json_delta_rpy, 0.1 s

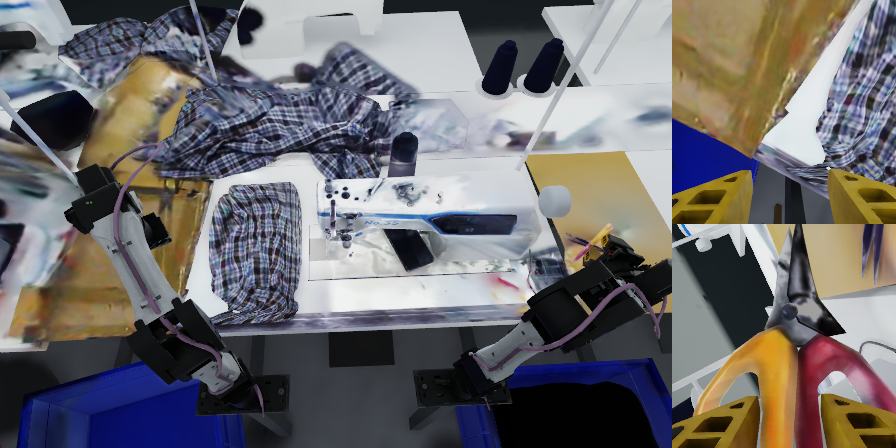R 278 -601 149, 93 -16 -33, -25 37 -89, 31. L 258 421 260, 28 17 -95, 51 -86 0, 40. Camera -174 21 976, 55 0 -84, -3 -100 -2

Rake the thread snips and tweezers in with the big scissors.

{"right": {"grip": 0.00}, "left": {"grip": 0.41}}
